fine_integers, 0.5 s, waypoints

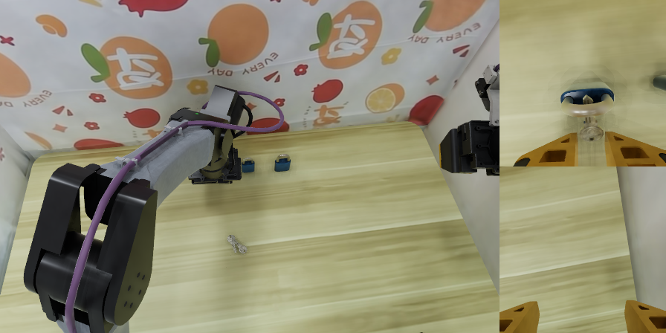R 265 -319 248, 41 -6 -91, -15 -99 0, 54. L 405 65 46, 31 1 -95, -6 -100 -3, 14. Camera 1 39 695, 54 -6 -84, -11 -99 0
26494,-31883,24828,30304,-2301,6546,5383,40519,6492,4626,-30814,1056,-4951,1381

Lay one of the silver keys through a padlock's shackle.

26509,-31903,24830,30298,-2311,6546,5470,41831,6537,4834,-30787,887,-5185,964
